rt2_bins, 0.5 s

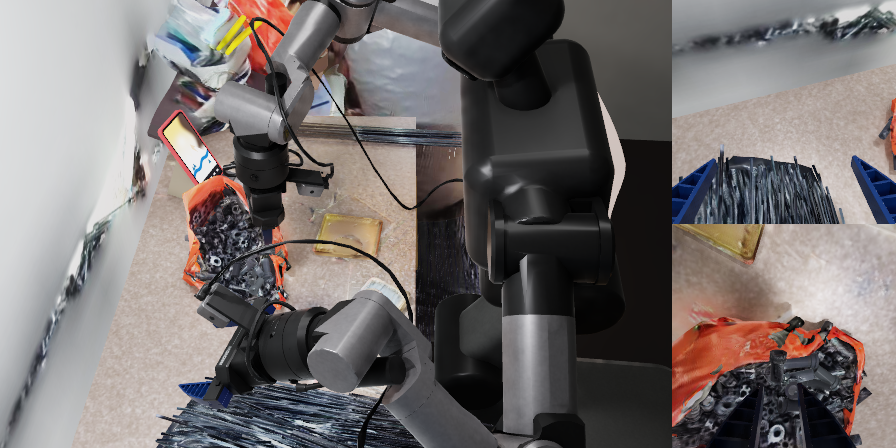R 412 -11 122, 2 -1 -100, -31 95 -2, 25. L 440 316 235, 78 -23 -58, -26 -96 2, 102. Camera 203 860 1133, 6 -67 -74, -100 -8 -1

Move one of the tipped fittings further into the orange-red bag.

0 135 130 130 130 131 131 190 128 128 128 128 128 128 0
